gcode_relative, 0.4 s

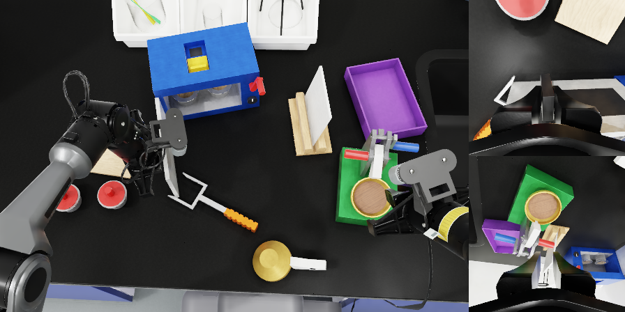R 232 -208 193, 58 22 -78, -36 93 0, 16. L 321 216 86, 12 -11 -99, 97 24 9, 13. Camera 0 3 845, 41 7 -91, 5 -100 -5

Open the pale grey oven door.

T1 G91 G1 X0.0 Y0.0 Z0.0 A0.0 B0.0 C0.0 S16.1
T2 G91 G1 X3.1 Y16.4 Z0.3 A1.8 B-0.8 C-7.3 S0.0
